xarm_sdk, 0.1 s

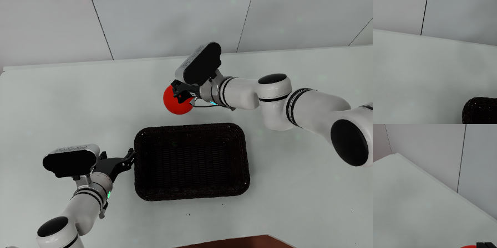R 513 62 221, 48 50 -72, 72 -69 0, 2. L 357 214 181, 64 -13 -76, 0 -98 17, 61. Camera 111 68 1017, 35 -3 -94, -7 -100 0
right.set_servo_cartesian([513.0, 61.7, 221.0, -179.9, -44.0, 46.2])
right.set_gripper_position(30)
left.set_servo_cartesian([357.2, 214.0, 181.4, 167.1, -39.2, 8.3])
left.set_gripper_position(840)

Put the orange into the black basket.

right.set_servo_cartesian([512.7, 60.4, 222.8, -180.0, -44.1, 46.2])
right.set_gripper_position(0)
left.set_servo_cartesian([357.2, 214.2, 181.2, 167.2, -39.2, 8.4])
left.set_gripper_position(848)
